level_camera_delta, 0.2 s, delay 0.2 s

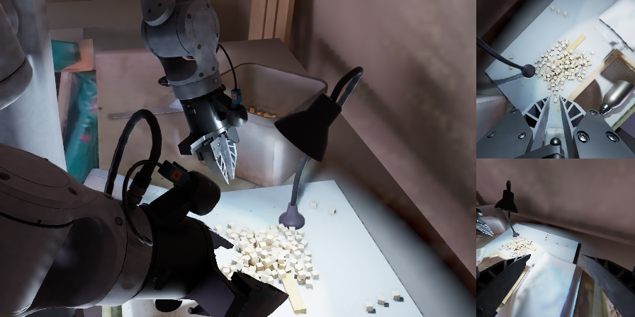R 12 370 416, 66 57 49, 59 1 -81, 82. L -22 527 820, 28 96 -9, -54 8 -84, 15. Camera 655, 0 51 86, 100 0 0

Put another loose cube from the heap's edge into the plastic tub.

L506580411493526504499
